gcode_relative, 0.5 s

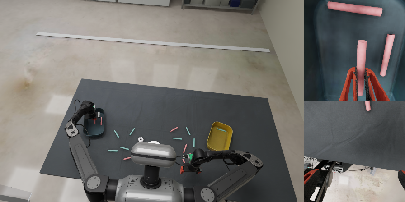R 180 -241 149, -14 5 -99, 11 -99 -7, 97. L 538 497 58, 6 4 -100, 23 -97 -3, 9. Camera -107 -3 1363, 56 4 -83, 9 -100 2

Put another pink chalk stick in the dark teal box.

T2 G91 G1 X0.3 Y-2.6 Z-25.7 A-0.1 B-0.1 C-0.3 S0.0
